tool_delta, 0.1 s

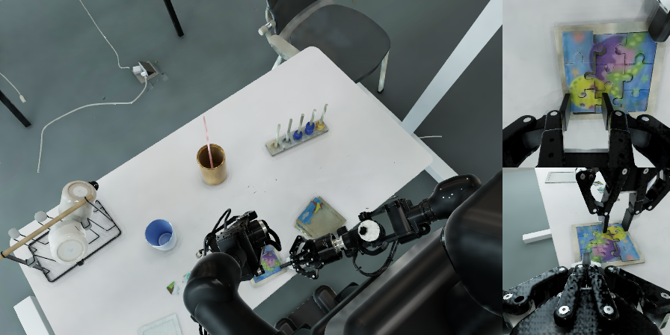R 95 1089 166, -83 49 -25, -30 0 96, 0. L -2 1091 193, 0 100 0, 39 0 -92, 38. Camera 1108, 0 92 40, 100 0 0

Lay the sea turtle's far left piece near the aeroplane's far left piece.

R500500500500500500500 L498498489501500500498
